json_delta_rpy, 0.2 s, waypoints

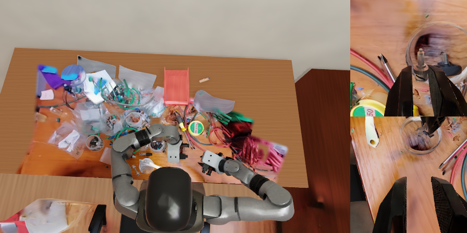R 167 -113 117, 24 66 -71, 94 -34 0, 21. L 221 -21 61, -15 -23 -96, -1 97 -23, 13. Camera 48 -2 1051, 31 1 -95, 5 -100 1

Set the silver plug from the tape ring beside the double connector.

{"right": {"position": {"x": -0.5, "y": 0.5, "z": 0.7}, "rotation": {"roll": 0.4, "pitch": 0.1, "yaw": 0.3}, "grip": 0.24}, "left": {"position": {"x": 0.3, "y": 0.0, "z": 1.1}, "rotation": {"roll": -0.2, "pitch": 0.3, "yaw": 0.3}, "grip": 0.02}}
